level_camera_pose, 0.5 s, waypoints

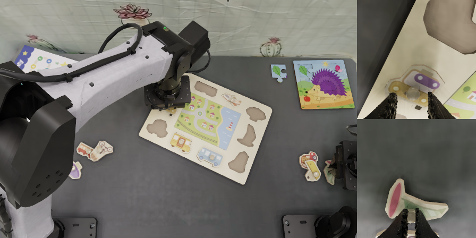R 381 608 58, 0 100 0, -12 0 -99, 10. L -20 600 220, -1 100 -2, 100 2 7, 31. Camera 627, 1 96 29, 100 -1 0
R595652264500600500488500401010 L495650305499600498600502507031

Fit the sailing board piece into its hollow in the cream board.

R595646265501600500488500401000 L490639301499600498598501521032
